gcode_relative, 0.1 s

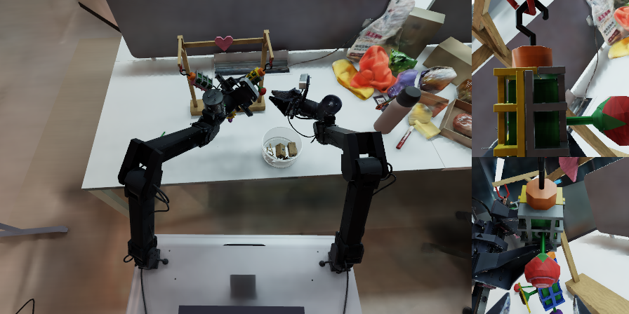R 498 -102 226, 33 93 13, 90 -27 -35, 42. L 533 -14 257, 81 -59 3, -44 -64 -64, 38. Camera -95 13 865, 48 2 -87, 1 -100 -1

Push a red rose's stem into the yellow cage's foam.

T1 G91 G1 X0.5 Y-0.8 Z0.3 A0.0 B0.0 C0.0 S43.1
T2 G91 G1 X0.6 Y1.0 Z0.3 A0.0 B-2.6 C2.5 S0.0
